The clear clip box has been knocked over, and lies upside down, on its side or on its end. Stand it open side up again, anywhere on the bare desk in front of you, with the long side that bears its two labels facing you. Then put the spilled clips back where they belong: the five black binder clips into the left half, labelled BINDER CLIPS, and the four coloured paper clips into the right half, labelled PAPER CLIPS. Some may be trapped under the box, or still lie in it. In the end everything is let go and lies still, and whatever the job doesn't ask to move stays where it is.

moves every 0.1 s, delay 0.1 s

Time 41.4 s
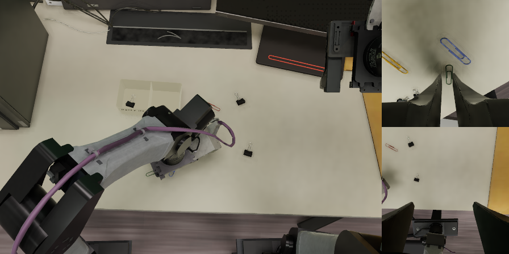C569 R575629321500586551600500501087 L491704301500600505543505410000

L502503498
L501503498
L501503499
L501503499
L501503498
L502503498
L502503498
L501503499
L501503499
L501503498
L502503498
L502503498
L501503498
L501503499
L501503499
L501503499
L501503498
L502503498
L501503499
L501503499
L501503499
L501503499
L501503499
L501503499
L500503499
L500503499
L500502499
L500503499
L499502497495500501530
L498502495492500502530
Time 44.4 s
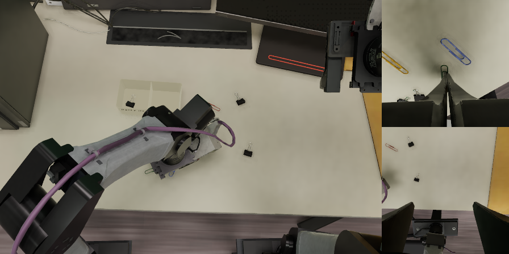C569 R575629321500586551600500501087 L491704300499600504543504410019

L500502496492500502520
L504501500495500499500
L506502503498500498500
L505504503
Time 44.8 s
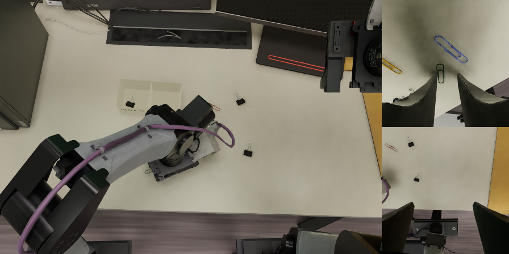C569 R575629321500586551600500501087 L490705299497600500543502410029

L503506502
L503507502
L503507502
L503507502
L503507502
L503507502
L503507502
L503507502
L503507502
L503507502
L503506502498500499485
L503505502498500499485
L502505502498500499476
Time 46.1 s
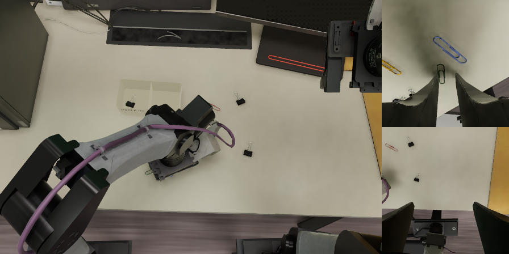C569 R575629321500586551600500501087 L491705299498600500543501410016

L501505502498500500484
L500505502498500500493
L500505502498500500493
L500505502498500500493
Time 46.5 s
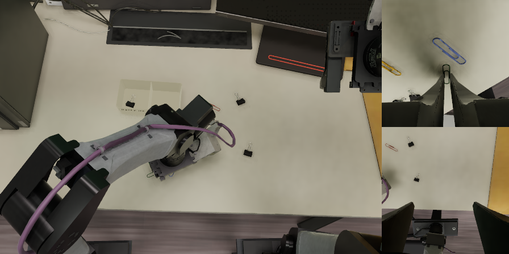C569 R575629321500586551600500501087 L491705299498600500543500410008

L500492502498499500493
L500478502498498500493
L502459507499496499493
L507445514502494497493
L509449540505491495493
